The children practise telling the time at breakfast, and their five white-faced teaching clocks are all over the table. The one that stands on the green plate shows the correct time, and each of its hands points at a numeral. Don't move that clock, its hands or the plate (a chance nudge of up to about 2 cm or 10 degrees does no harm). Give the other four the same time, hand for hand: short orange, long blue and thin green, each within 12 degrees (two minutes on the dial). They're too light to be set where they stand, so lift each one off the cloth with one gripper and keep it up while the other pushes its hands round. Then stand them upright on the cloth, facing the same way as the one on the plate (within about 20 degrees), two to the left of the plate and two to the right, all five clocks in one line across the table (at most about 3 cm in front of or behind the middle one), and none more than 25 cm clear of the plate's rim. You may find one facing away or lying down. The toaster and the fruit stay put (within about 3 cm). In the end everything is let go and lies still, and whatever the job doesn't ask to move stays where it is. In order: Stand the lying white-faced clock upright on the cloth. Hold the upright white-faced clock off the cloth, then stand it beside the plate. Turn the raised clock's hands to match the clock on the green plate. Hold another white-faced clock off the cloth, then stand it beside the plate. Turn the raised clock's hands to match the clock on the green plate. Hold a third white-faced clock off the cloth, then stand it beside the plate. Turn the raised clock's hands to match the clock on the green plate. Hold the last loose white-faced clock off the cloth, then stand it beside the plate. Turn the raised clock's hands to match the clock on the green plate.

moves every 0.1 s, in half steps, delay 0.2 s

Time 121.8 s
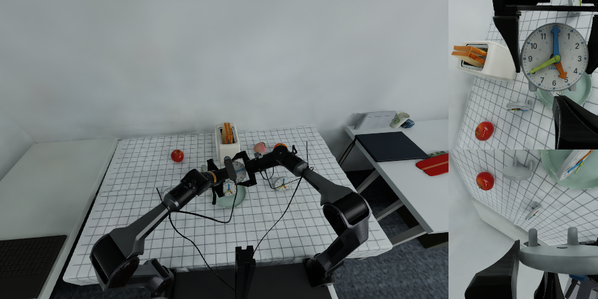C548 R503665363421560510529551419092 L495661357536573558532549419000

L502492498507502490500
L500492498504500496500
L500496498
L498496498
L500496498
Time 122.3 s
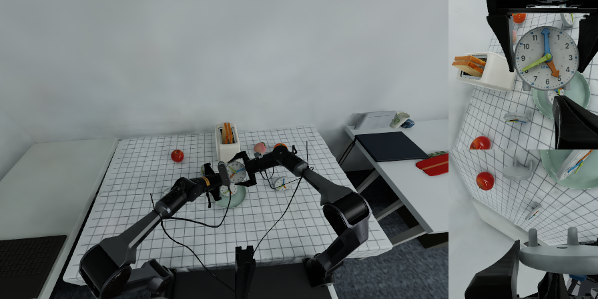C548 R503665363421560510529551419092 L495662356546567558531550419000

hold
hold
hold
hold
R502504500502500496490 L480504495
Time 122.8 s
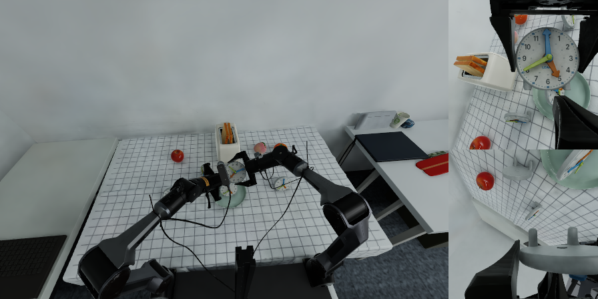C548 R503665363421560510529551419092 L495662355547566559532550419000

R504510500504498494490 L462506492
R522540503517488477490 L445514509494500506540
R540568504530476460490 L440522527485498509540
R564592510545460440490 L450544573469492518540
R581608515552450429490 L465562616457488526540
